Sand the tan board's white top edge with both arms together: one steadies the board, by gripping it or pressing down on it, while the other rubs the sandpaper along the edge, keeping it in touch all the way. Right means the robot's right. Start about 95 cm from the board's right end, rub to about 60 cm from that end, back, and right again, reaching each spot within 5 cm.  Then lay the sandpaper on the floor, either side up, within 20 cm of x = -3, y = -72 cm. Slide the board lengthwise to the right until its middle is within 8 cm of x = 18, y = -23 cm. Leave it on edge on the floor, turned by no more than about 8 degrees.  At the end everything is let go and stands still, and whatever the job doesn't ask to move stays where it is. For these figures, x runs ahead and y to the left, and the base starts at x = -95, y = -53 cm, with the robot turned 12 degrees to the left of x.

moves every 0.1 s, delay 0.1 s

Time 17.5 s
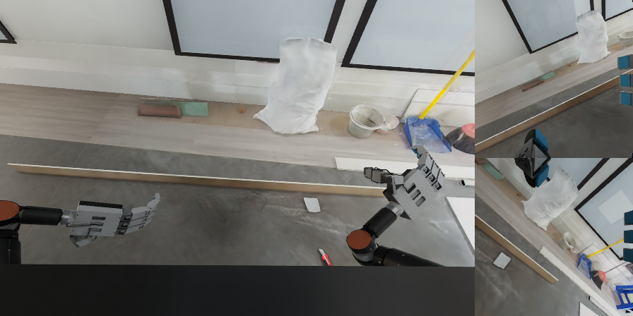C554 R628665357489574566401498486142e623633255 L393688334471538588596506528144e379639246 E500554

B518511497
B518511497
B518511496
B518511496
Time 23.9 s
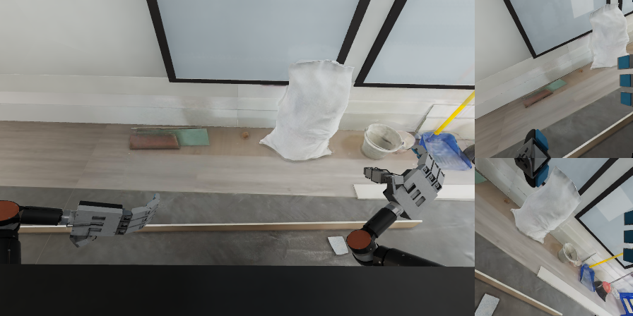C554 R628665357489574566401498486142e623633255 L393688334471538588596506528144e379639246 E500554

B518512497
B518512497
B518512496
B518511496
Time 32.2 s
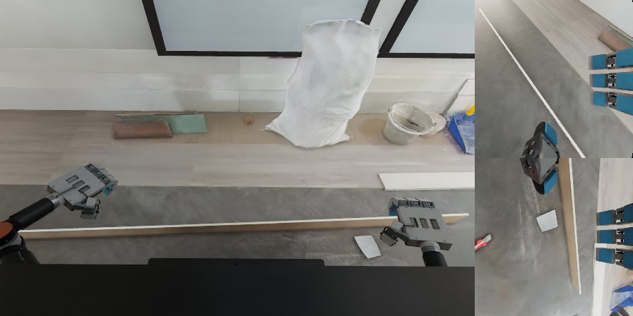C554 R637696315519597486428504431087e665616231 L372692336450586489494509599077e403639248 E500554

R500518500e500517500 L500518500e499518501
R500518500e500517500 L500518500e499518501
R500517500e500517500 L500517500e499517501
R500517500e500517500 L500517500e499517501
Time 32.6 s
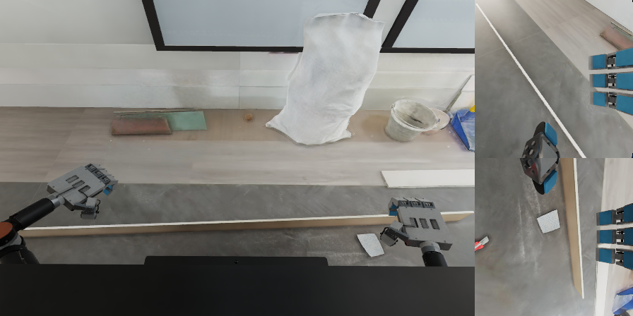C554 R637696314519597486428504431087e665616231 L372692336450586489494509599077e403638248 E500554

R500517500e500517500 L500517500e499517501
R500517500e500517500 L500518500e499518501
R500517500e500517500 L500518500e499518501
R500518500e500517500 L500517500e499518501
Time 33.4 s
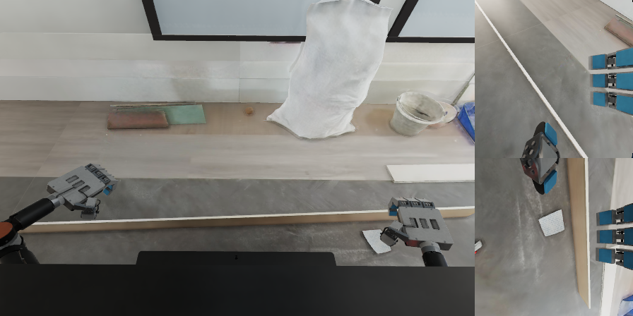C554 R637696314519597486428504431087e665616231 L372692336450586489494509599077e403638248 E500554

R500517500e500517499 L500518500e499517501
R500517500e500517500 L500517500e499517501
R500517500e500517500 L500517500e499517501
R500512501e500511500 L500511500e499512501
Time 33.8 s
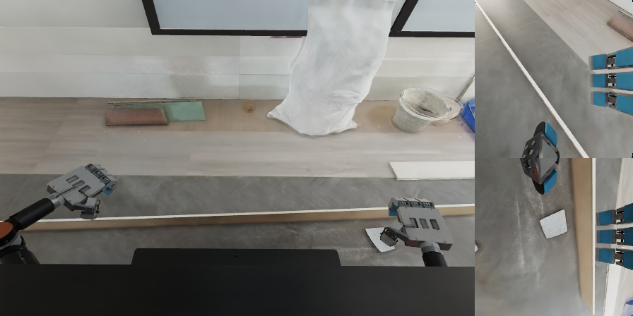C554 R637696314519597486428504431087e665615231 L372692336450586489494509599077e403638248 E500554

R500506500e500505500 L500505500e499506501
R500502500e501503500 L500503500e499504501
R500502500e502503500 L500503500e499505501
R500502500e502504500 L500502500e499506502
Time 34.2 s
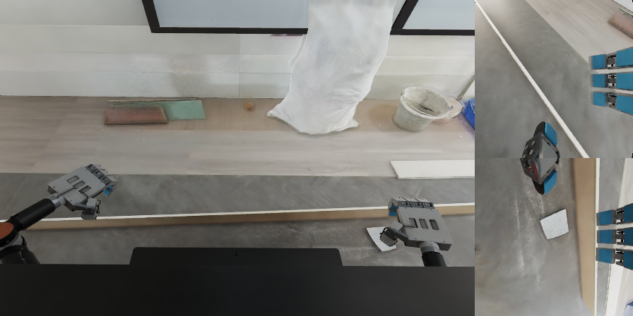C554 R637696314519597486428504431087e665616231 L372693336451586489495509599077e402638248 E500554

R500504500e500504499 L500503500e499504501
R500503500e500503500 L500503500e499503501
R500503500e501503500 L500503500e499504502
R500502500e501504500 L500503500e500505502
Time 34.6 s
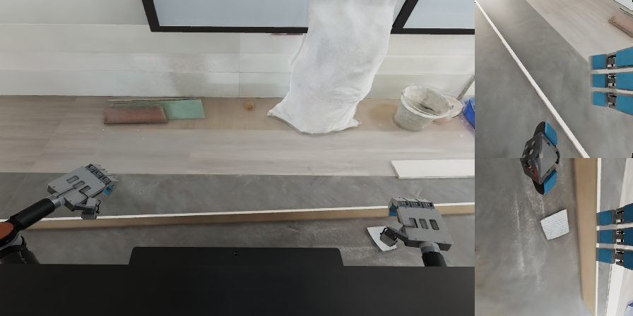C554 R637697314519597486428505431087e665616231 L372693336450586489494509599077e403639248 E500554

R500502500e502504500 L500503500e500506502
R500504500e501504500 L500503500e499504501
R500503500e500503500 L500502500e499503501
R500502500e501503500 L500503500e499504501
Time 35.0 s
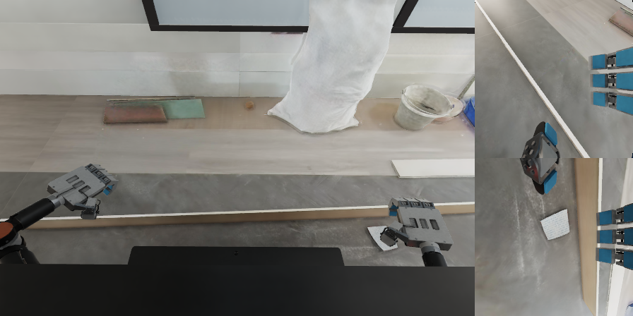C554 R637696314519597486428504431087e665616231 L372693336450586489494509599077e403639248 E500554

R500502500e501504500 L500503500e499505501
R500503500e502505500 L500503500e500506501
R500504500e501504500 L500503500e499504501
R500503500e500503500 L500502500e499503501
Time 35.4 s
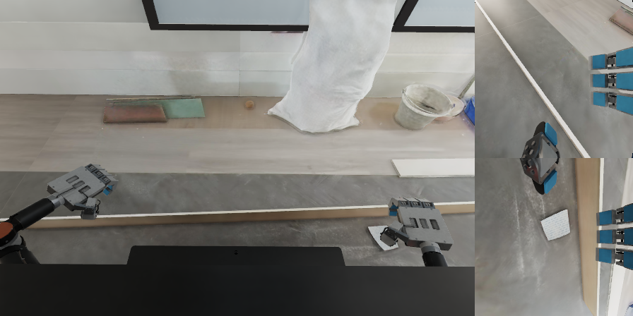C554 R637696314519597486428504431087e665616231 L372693336450586489494509599077e402639248 E500554

R500502501e501504500 L500503500e499504502
Re502503500 Le500504502
Re502503500 Le500504502
Re502503500 Le499504501
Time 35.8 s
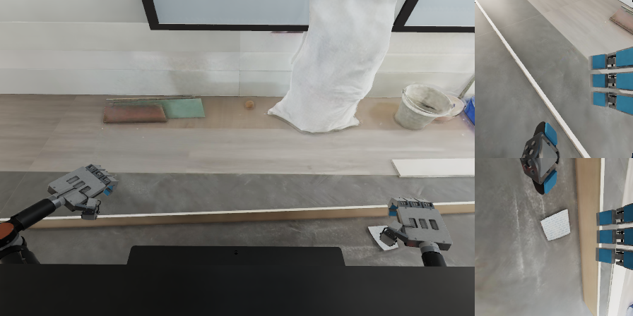C554 R637697315519597486428504431087e665616231 L372693336450586489494509599077e402639248 E500554

Re502503500 Le499504501
Re502503500 Le500504502
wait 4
R504507498499501499500 L498501500
R507514497499502499500 L496502500
R513525496499505499491 L491505499
R520535494499507498490 L487507499e483503497
R521538492499507498496 L484508499e480503498
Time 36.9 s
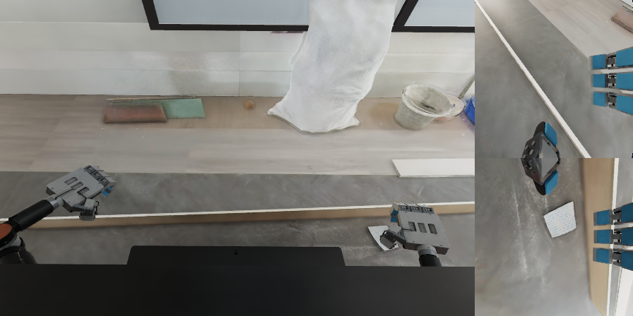C554 R642706313520597483424505436078e661619231 L369695336451586489494509599077e400639248 E500554

R521538492499507498495 L481510498
R516536494499505498500 L480510498
R512535496499504498500 L481510499
R506530498 L481510499
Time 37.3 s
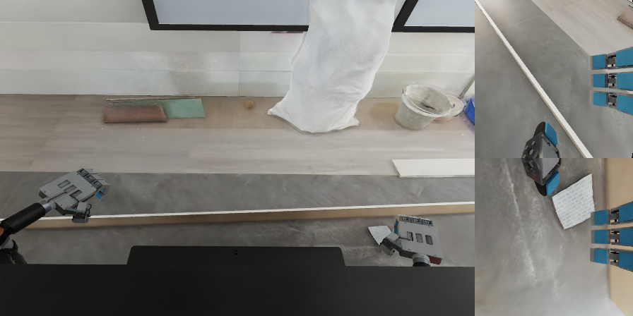C554 R651722310521596480418506443072e651626234 L361699335450586489495509599077e392640248 E500554

R500525500 L481510499499500500500
R499517500 L481509499499500500495
R499510500 L480509499500500500495
R500506500 L483509499
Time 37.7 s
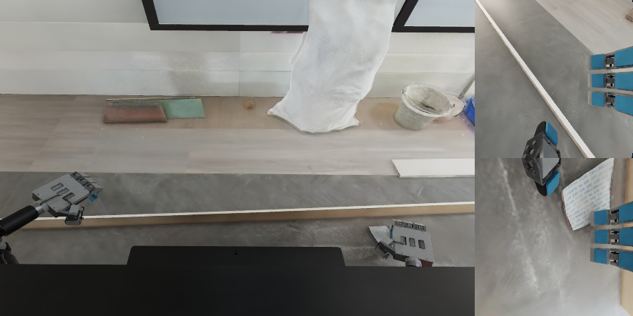C554 R652732310521596480417506444072e641631236 L352704335450586489495510599072e385639250 E500554

R499503501 L486507499
L490504499
L494502500
L497501500
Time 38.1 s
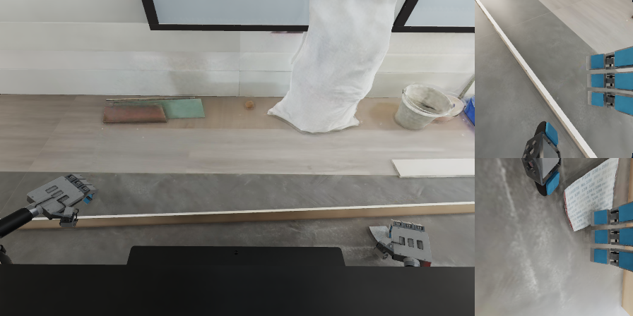C554 R652733310521596480417507444072e639632237 L347706334450586489495510599071e381639252 E500554

Le495500497
Le496500497
hold
hold
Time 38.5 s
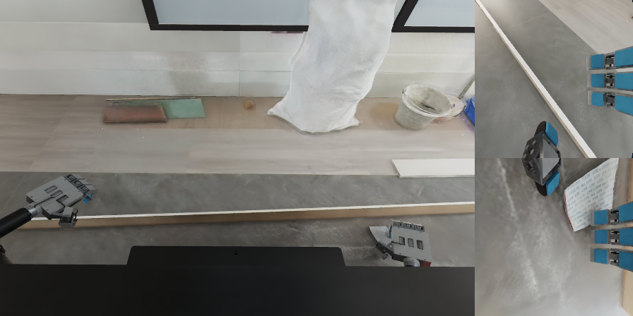C554 R652733310521596480417506444072e639632237 L347706334451586489495510599071e379639251 E500554

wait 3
R500501499
R501501499
R503502503500501500486
R505504506500501500486
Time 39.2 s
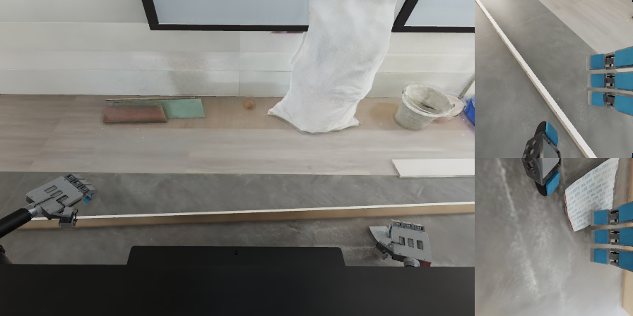C554 R652733310521596480417506444065e639632237 L347706334450586489495510599071e379639251 E500554

R506503507499500500492
R506502507499499500490
R506502506499500501489
R506502505498500501491
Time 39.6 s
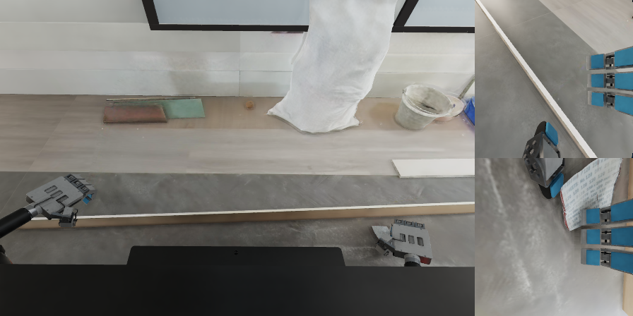C554 R654735313520596479417505444042e637632239 L347706334450586489495510599071e379639251 E500554

R505502505498500502492
R504502505498500502493
R504501504497500503491
R503501502496500504492
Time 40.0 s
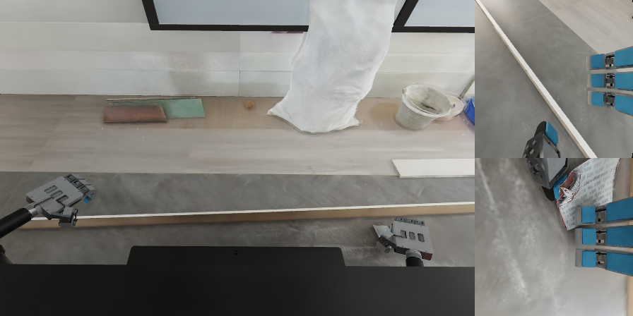C554 R656736315517595475417500444023e640631241 L347706334450586489495510599071e379639251 E500554

R502501501497500503492
R501501500497500503492
R500501499497500503491
R500500499497500503491
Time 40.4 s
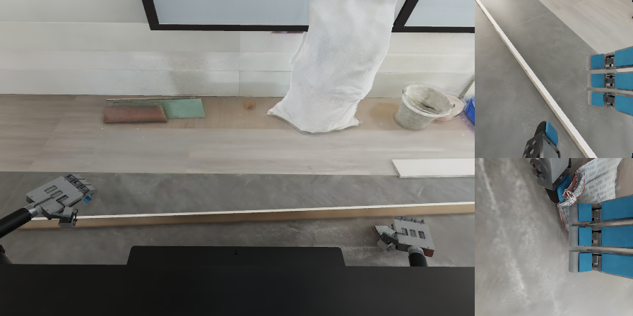C554 R656736315512595470417492444004e645629242 L347706334450586489495510599071e379639251 E500554

hold
hold
R500494500
R500488500
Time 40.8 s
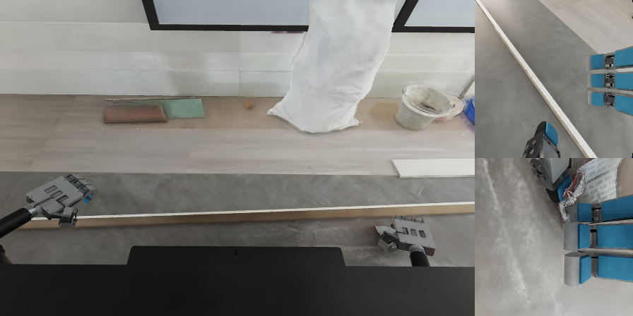C554 R656735315510594468418490444000e649627241 L347706334450586489495510599071e379639251 E500554

R501475499
R501464499
R502461500
R501461500
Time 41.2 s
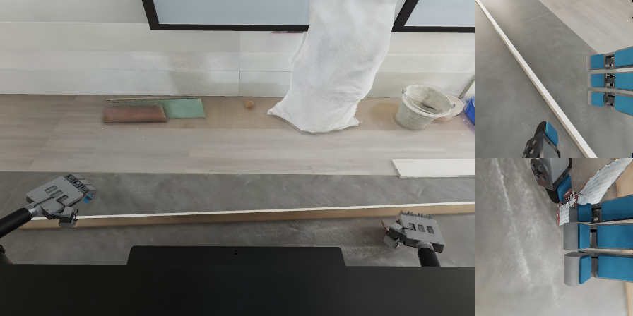C554 R656721315511594467418490444000e659621237 L347706334450586489495510599071e379639251 E500554

R501472500
R501483500
R500492500
R500499500
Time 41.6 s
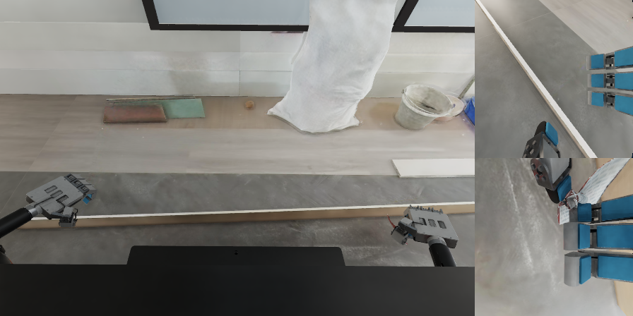C554 R656713315510594468418490444000e665617234 L347706334450586489495510599071e379639251 E500554

R500501500
R500501500
hold
hold
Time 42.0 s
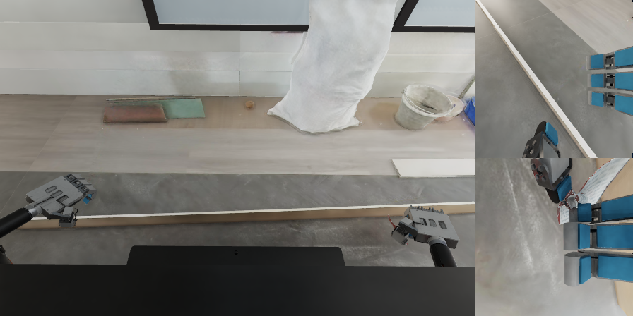C554 R656713315510594468417490445000e665616234 L347706334450586489495510599071e379639251 E500554

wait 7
R492497501500498500500 L500504500
R485494502500496500500 L500507500
R468488504501491501500 L500512500500500500490
R453482505501487502500 L500517501500500500490
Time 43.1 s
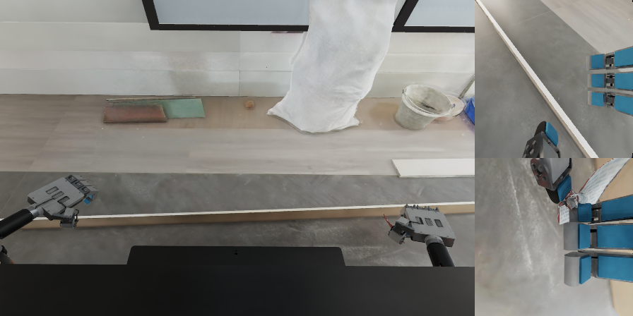C554 R648710316512594469422490438000e665616234 L346710334450586489495510599062e379638253 E500554

R446479506501485502500 L501520501500500499492
R441478508502484502500 L501522500500500499492
R439477508502484502500 L500520500500500499493
R439477507501483502500 L500518501500500500494
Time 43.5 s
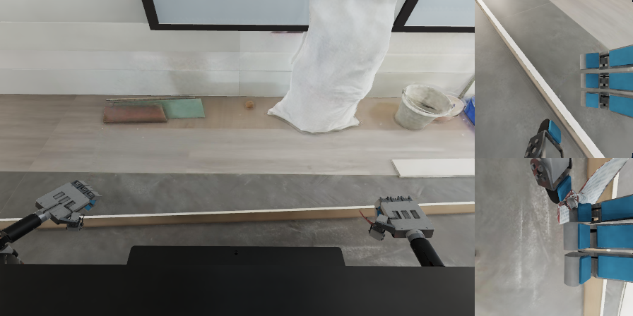C554 R626701318517595474438489422000e664617236 L346718334450586489495510599049e377637256 E500554

R439478508501483503500 L500513501
R439478510502484503500 L501508501
R439483514502484502500 L500504501500500499482
R439488518501484502500 L500500500500500499482
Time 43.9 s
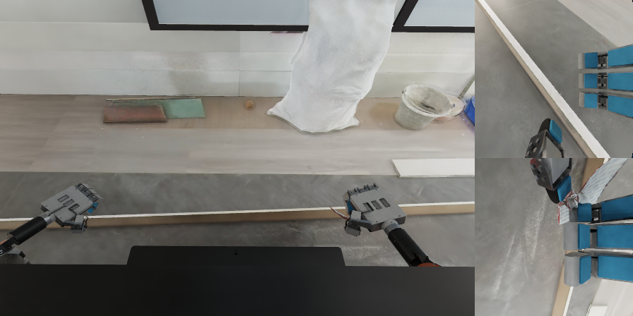C554 R598692322520596480461490409000e660619243 L346723334451586489495510599034e375636259 E500554

R439493523501485502500 L500499500500500500491
R439497526502486502500 L500500500500500500489
R438498527502486502500 L500500500500500500492
R439499527501486502500 L500499500500500500493
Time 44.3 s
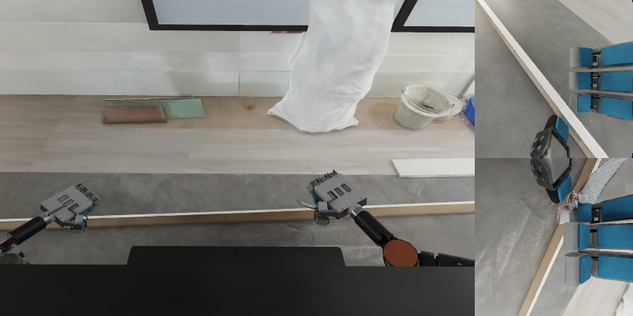C554 R571690332521597487483490402000e649623257 L346723334451586489495510599009e375636259 E500554

R440499527501486502500
R441499527502485501500
R450505522502488500500
R460512518502491500500
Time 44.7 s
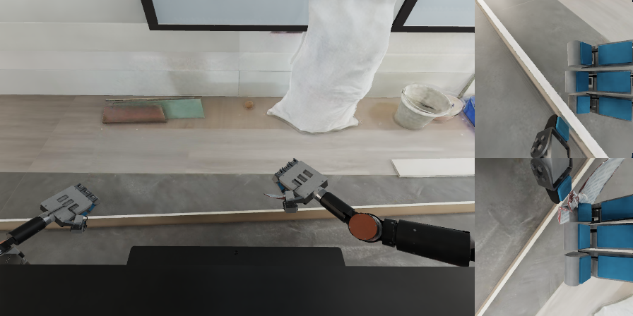C554 R545691343520598492505491401000e633622274 L346723334451586489495510599004e375636259 E500554

R473521507501494500500
R487527499
R493527488499499499500
R495524481497500500500
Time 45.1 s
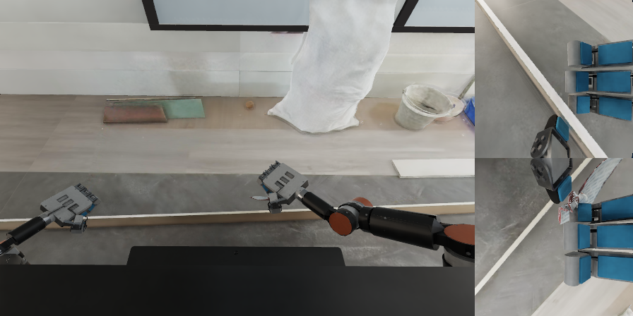C554 R535702344520598493512491401000e620621280 L346723334451586489495510599004e375636259 E500554

R497520480496500500500
R498516479496500500500
R499511485
R499507491498500500500
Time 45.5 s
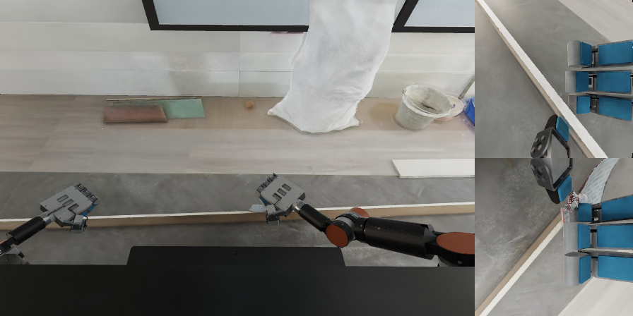C554 R534709336520597489511486402000e618623278 L346723334451586489495510599004e375636259 E500554

R499503495
hold
hold
hold
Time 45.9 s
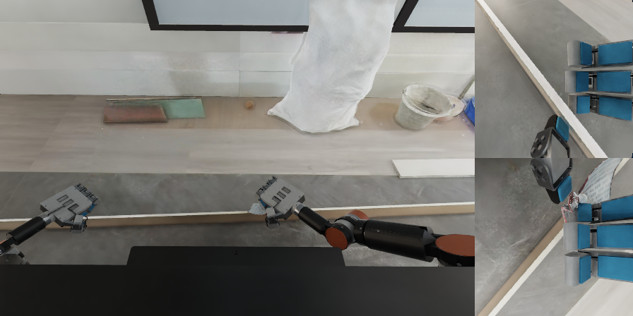C554 R533710335520597487512485402000e617623277 L346723334451586489495510599004e375636259 E500554

hold
R500501500
R500502500
R500502500
R500503500
R500502500
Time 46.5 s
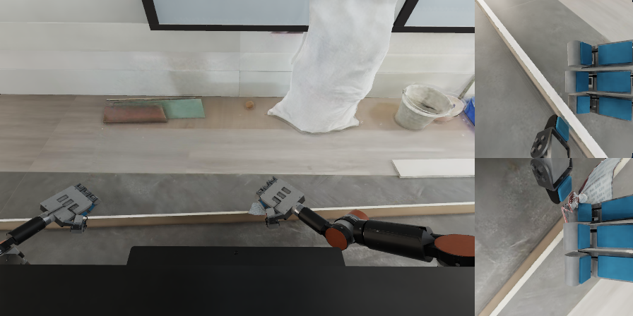C554 R534711334520597487511485402000e617623277 L346723334451586489495510599004e375636259 E500554

R500502501
R500502501
R500502500
R500500500
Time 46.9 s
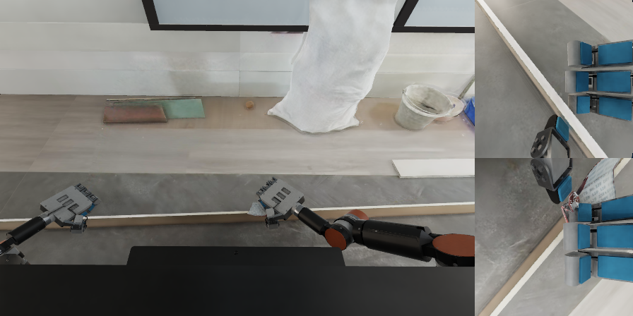C554 R534712335520597487511485402000e616623277 L346723334451586489495510599004e375636259 E500554

R500500500
hold
hold
hold
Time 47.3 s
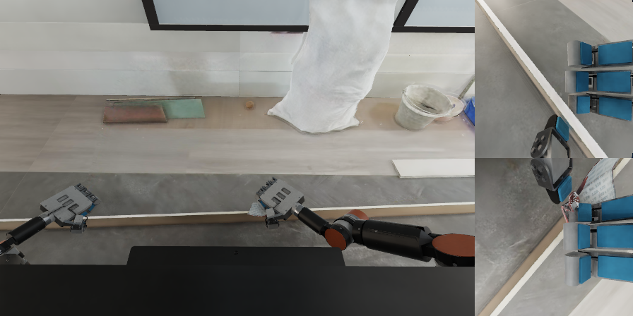C554 R533712335520597487511485402000e616623277 L346723334451586489495510599004e375636259 E500554

hold
R506500500
R511500500
R524500502
R535500502
R545501503500502500500
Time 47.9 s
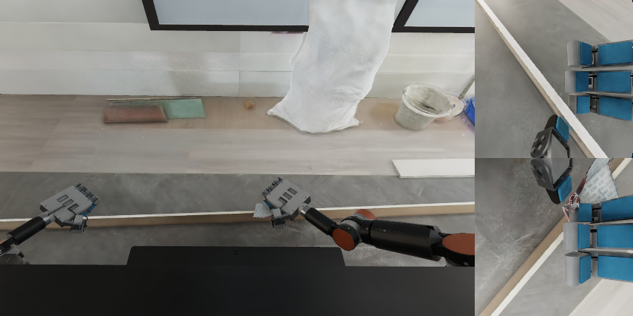C554 R541712335520597487512485402000e623622277 L346723334451586489495510599004e375636259 E500554

R550501503
R553500503
R554500503500501499500
R553500503501502499500
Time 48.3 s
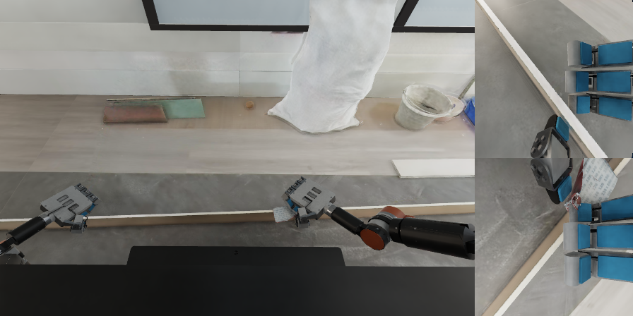C554 R562712335519597486510484402000e638618277 L346723334451586489495510599004e375636259 E500554

R552500503
R553500502
R554500503500501499500
R553500503
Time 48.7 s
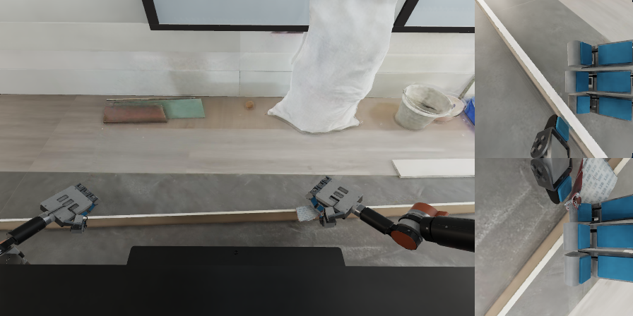C554 R588712336519597486508485402000e652612275 L346723334451586489495510599004e375636259 E500554

R552500503500502500500
R553500503
R553500502
R546500502501501499500
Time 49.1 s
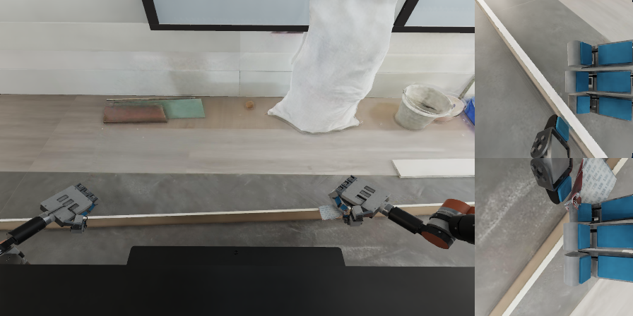C554 R608711337518597486506484401000e658608274 L346723334451586489495510599004e375636259 E500554

R539500502
R526501501
R516501501
R501500500
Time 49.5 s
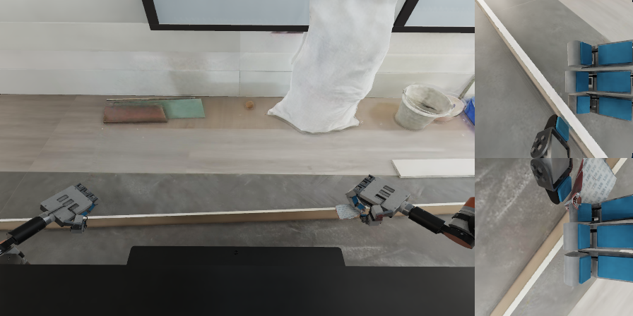C554 R622711338518597486505485401000e660606273 L346723334451586489495510599004e375636259 E500554

R490500500
R477499499
R466499499
R456499499
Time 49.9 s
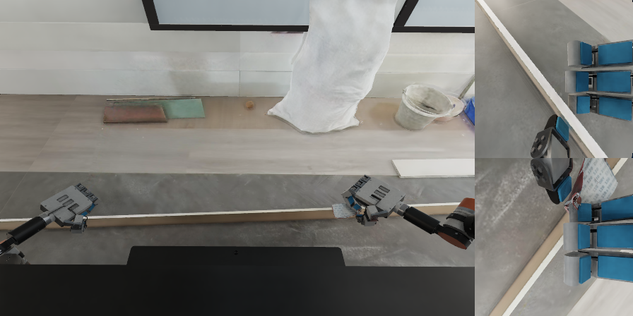C554 R616711338519597487505485401000e660607274 L346723334451586489495510599004e375636259 E500554

R449500498499499500500
R447499497
R447499497500498501500
R447499497
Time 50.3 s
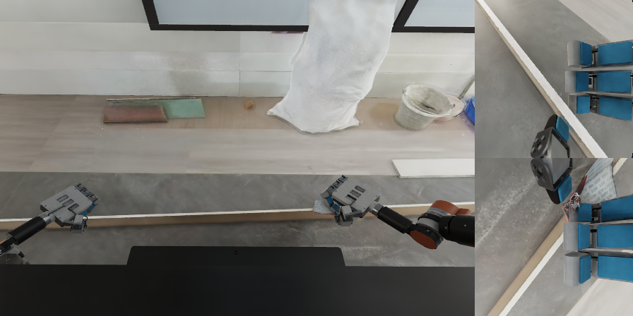C554 R595711337520597487507485401000e654610275 L346723334451586489495510599004e375636259 E500554

R447499498
R447500497499499501500
R447500496
R447499497500499501500
